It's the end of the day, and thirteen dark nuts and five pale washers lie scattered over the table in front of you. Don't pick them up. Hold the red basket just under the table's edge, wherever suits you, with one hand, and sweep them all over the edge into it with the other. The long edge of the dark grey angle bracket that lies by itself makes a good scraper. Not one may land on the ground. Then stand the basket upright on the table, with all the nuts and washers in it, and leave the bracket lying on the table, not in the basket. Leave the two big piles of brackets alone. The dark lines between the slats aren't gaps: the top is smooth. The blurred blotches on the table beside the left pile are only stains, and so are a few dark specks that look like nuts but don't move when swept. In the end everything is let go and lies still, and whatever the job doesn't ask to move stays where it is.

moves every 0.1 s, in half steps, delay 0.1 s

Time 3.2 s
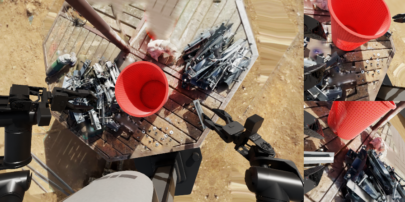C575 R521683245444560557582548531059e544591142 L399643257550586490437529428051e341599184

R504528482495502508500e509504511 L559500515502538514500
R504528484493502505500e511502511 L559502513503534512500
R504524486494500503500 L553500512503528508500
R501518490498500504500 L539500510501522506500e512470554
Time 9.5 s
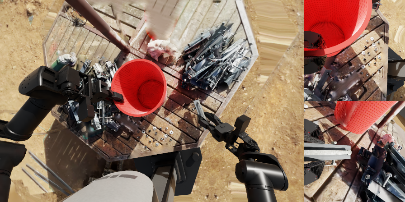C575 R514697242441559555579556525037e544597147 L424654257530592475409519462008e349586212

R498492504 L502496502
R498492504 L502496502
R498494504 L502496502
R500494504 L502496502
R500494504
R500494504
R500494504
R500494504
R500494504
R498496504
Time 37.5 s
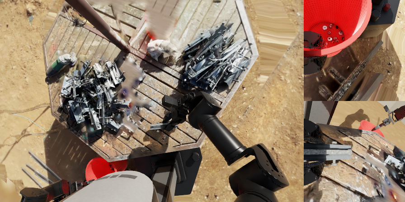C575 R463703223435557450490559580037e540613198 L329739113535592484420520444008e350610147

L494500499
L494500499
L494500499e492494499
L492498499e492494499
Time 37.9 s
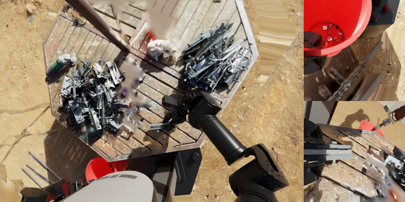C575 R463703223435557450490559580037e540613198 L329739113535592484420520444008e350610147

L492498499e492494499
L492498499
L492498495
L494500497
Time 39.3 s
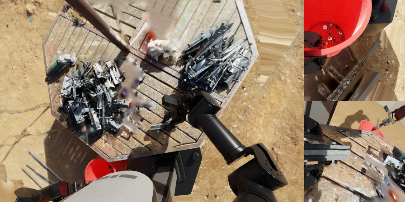C575 R463703223435556449490560580052e539613198 L327735111533592482418519445008e340600148

R504500500 L504424523
R504496504 L502424518502500498492
R507488509 L498424516
R509480513 L498426516502502500492
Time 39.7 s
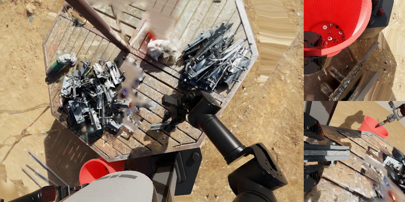C575 R463702223435556449489560579054e540613199 L328720114534592482418520446008e324580148

R510478517 L498426516
R509480513 L498424514502502500492
R511482513 L496424514
R511482511 L496426514502502500492
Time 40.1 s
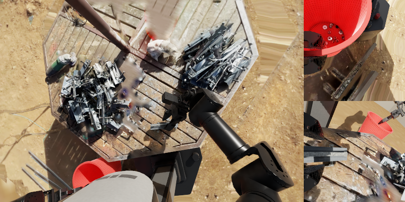C575 R464697226435556449489560579054e542611199 L328705115534592482417520447008e319563146

R515476512 L498426516
R517468514 L496426516500502500492
R521466514 L496426516500504500492
R513482508 L497456512
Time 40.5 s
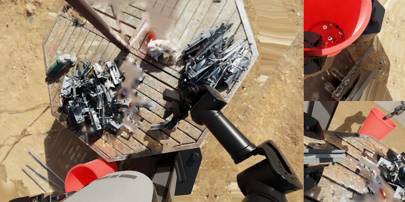C575 R466691229435556449489560580054e545609200 L328691117534592481417520449008e319548143

R519470510 L496440514
R529448515 L496410514502504500492
R524462517 L490404515e516404500
R510490505 L492418515e515420510
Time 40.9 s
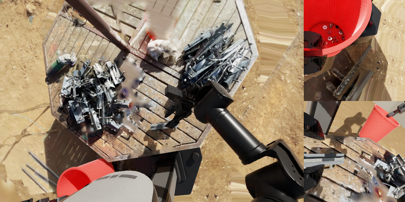C575 R470683232435556450489559580054e549606200 L327676119533592481416520450008e321533141

R503504494 L501426512500504500492
R502504496 L501424512
R502504496 L502426518
R502504496 L504428519502504500492
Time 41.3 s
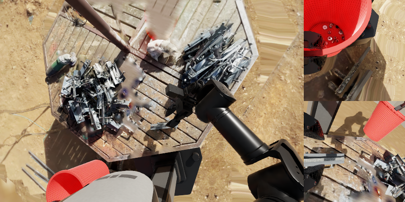C575 R470683232435556450489559580054e550606200 L328661122533592481415520451008e325519142

R502504496 L519442530500506500493
L533454544
L538466553502504498492
L541480551502506500492
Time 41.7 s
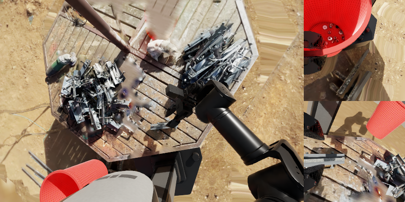C575 R470684231435556449490560580054e550606200 L333651129534592480414521453008e329510143

L547492551500506500492e504484519
L552496556e500492520
L548498554500506500493
L548498554502506500492
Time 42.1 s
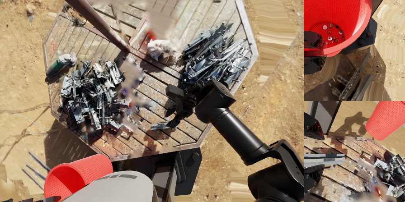C575 R470684231435556449490560580054e550606200 L342650139532592478413520456008e330508145

L552500556502506498492
L552500554
L554500556502506500492
L552500554500506498492
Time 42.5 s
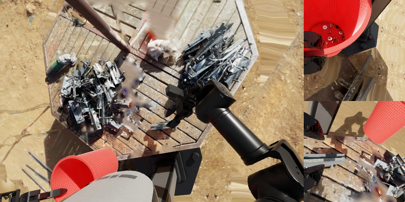C575 R470684231435556449490560580054e550606200 L352650150531593478411520458008e328510147

L554500554500506498492
L552500556502506498492
L554500556502506498492
L554500556502506498492
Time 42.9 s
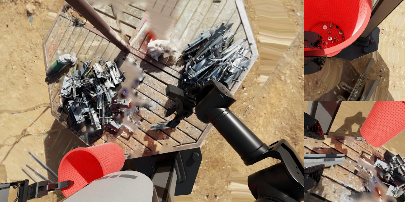C575 R470684231435556449490560580054e550606200 L362650160531592477410520460008e325514149

L556500555502506498493
L554500554
L556502555502506498493
L558502555502506498492
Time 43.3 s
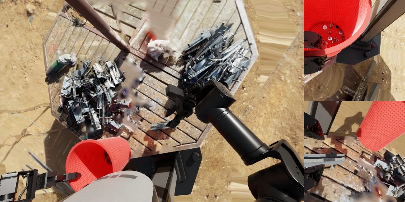C575 R470684231435556449490560580054e550606200 L372651170529592476409519463008e321523152

L561502551502506498492
L561502551
L563502551500504496492
L559502547500504496492
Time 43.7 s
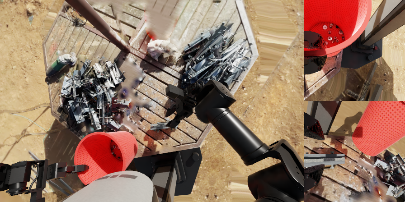C575 R470684231435556449490560580054e550606200 L383651179529592474408519466008e317537153

L537502532
L527510525502502498492
L522518521
L528520519
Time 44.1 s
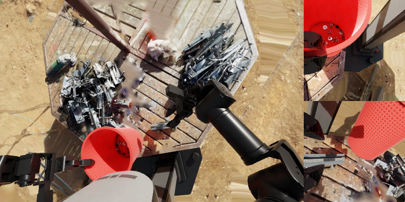C575 R470684231435556449490560580054e550606200 L388654185528592474407519468008e316552154

L520516516
L513510511
L507510507
L502512504502502498492
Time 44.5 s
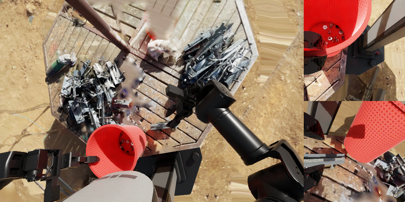C575 R470684231435556449490560580054e550606200 L391656187529592475408520468008e317560154

L502512502
L504512500
L504512500
L502512500
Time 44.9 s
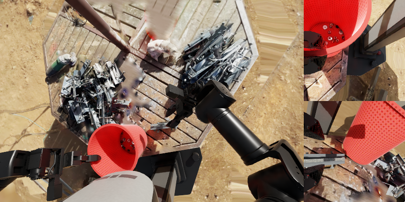C575 R470684231435556449490560580054e550606200 L391659187529592475407521469008e318563154

L502508500
hold
hold
hold
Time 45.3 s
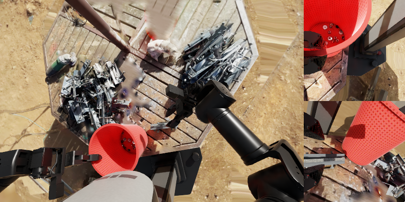C575 R470684231435556449490560580054e550606200 L391660187530592475407521468008e318564153

hold
L500502500500500500535
L500504500500500500535
L493488505500500502529
L487470509500500502512
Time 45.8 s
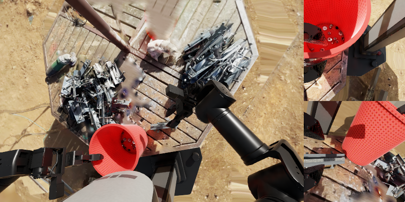C575 R470684231435556449490560580054e550606200 L392659187530592474408521468039e318562154

L478440520
L469422527
L464416532
L462416532
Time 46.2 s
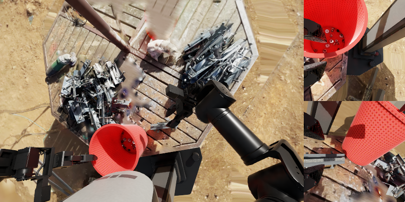C575 R470684231435556449490560580054e550606200 L388645190531591474408522468042e316554154

L474450521
L485486512
L496500502
hold
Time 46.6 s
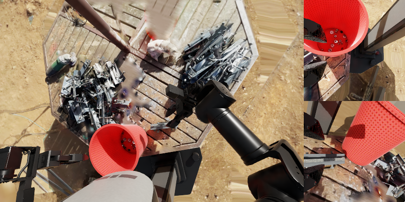C575 R470684231435556449490560580054e550606200 L385639193530592475407521469042e316547154

hold
hold
hold
hold
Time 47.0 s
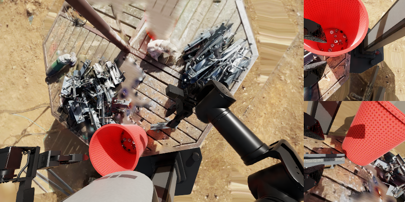C575 R470684231435556449490560580054e550606200 L385639193529592475407521469042e316547154

hold
hold
hold
hold
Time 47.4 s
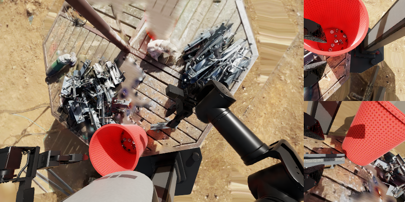C575 R470684231435556449490560580054e550606200 L385639193529592475407521469042e316546154

hold
hold
hold
hold
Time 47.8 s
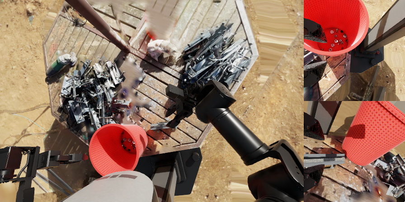C575 R470684231435556449490560580054e550606200 L385639193529592475407521469042e316546154

done
